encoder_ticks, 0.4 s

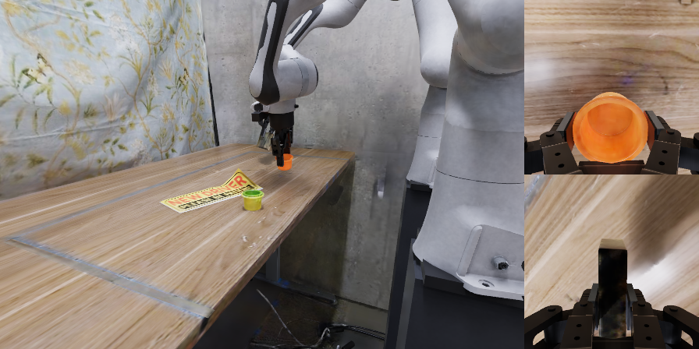R joints -18 18 9 -125 29 148 -34, 588 -303 123, 19 27 -94, -67 -67 -33, 19. L joints -2 24 -33 -132 6 160 -83, 437 -100 73, 1 -22 -98, 0 -98 22, 54. Camera 119 753 254, 41 -88 -25, -91 -42 0
1841,2253,2156,623,2374,3735,1665,19,2020,2321,1677,546,2121,3864,1105,54

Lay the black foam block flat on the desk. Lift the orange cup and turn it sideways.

1737,2168,2257,473,2700,3743,1296,0,2344,2335,1388,459,1900,3940,1370,14
